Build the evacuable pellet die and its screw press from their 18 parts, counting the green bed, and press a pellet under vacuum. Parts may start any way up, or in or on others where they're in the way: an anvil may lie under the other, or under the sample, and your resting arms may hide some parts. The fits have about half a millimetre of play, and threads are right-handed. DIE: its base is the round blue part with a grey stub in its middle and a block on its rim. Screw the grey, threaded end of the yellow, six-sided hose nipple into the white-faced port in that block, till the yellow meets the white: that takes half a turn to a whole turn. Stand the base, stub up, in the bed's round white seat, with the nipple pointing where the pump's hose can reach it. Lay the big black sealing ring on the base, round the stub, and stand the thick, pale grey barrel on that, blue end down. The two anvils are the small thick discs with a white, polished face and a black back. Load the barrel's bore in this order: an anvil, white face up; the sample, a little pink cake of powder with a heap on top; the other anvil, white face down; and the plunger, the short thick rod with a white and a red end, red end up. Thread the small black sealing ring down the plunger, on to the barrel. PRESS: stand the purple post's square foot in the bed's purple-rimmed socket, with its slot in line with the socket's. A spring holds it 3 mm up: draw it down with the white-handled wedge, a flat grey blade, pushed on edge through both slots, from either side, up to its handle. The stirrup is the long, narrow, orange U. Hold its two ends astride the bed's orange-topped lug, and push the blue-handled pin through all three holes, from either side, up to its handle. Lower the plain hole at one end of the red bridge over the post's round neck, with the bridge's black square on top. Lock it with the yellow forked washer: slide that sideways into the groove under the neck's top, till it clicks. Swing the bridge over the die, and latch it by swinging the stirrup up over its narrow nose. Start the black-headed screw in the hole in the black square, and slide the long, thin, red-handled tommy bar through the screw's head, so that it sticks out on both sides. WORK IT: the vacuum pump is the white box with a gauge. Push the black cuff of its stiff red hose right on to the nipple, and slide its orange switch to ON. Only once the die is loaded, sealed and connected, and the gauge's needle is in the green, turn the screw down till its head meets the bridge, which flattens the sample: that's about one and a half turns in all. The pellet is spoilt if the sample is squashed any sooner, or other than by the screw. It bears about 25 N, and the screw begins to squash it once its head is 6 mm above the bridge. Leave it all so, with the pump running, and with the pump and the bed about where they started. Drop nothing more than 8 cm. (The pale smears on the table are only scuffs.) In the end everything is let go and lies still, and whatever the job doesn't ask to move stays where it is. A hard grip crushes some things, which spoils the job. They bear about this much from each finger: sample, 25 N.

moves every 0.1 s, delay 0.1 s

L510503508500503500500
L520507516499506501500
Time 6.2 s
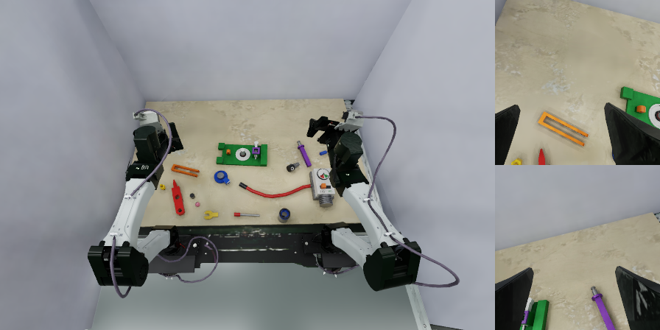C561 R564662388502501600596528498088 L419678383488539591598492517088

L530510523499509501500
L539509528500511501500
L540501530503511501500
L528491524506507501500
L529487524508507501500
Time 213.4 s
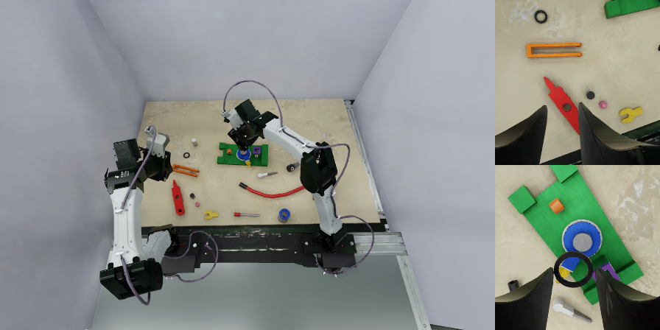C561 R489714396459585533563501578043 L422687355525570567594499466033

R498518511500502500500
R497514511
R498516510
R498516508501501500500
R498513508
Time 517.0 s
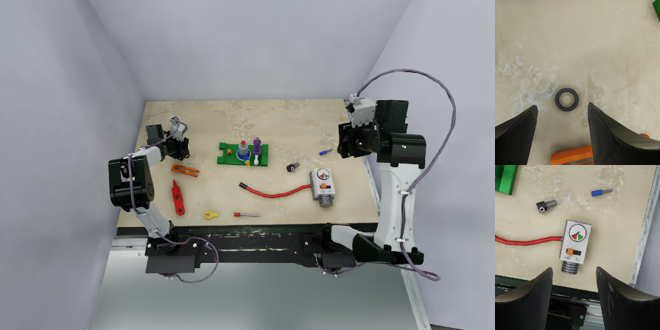C561 R575658353487575565597497522045 L422728401535568564587501451052

R492524510506489503500 L505501503
R493538513504491504500 L503500503
R495526512504493503500 L501498502
R496521513507494503500 L500498502
R495520513508494503500
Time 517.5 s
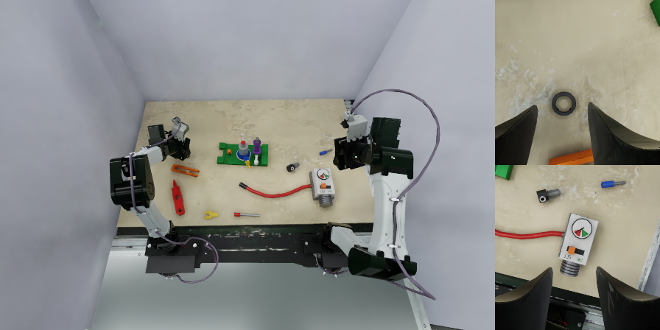C561 R574671353482574564596498529045 L423729401536568564587501450052

R495521510506495503500
R495519508505495503500
R495514510506496503500
R495512508505496503500
R494510507504496503500
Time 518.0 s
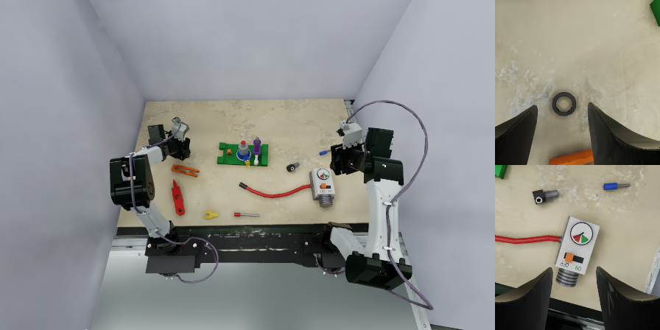C561 R574682354480573566595498531045 L423729401536568564587501450052

R494506507504496503500
R495506506503497503500
R495506505503497503500
R495505504503497503500
R494503504503497503500
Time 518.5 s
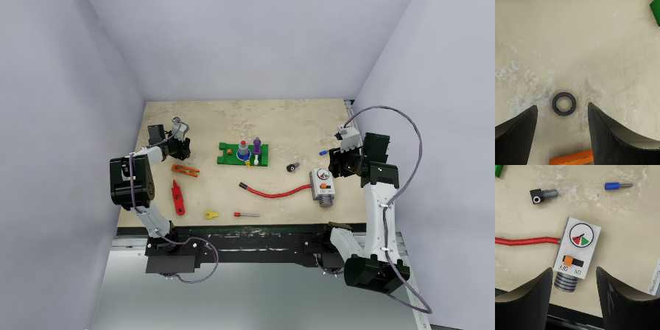C561 R574686354480572567595497532045 L423729401536568564587501450052

R494503504502497503500
R494502504502497503500
R494503504502497503500
R494503503502497503500
R494501503502497503500
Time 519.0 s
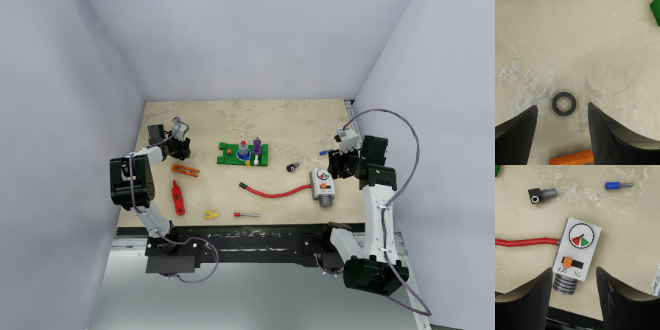C561 R574688354480571567595497532045 L423729401536568564587501450052

R494499503502497503500
R494497504502497504500
R494498503501497504500
R494498503501497504500
R493498503501497503500
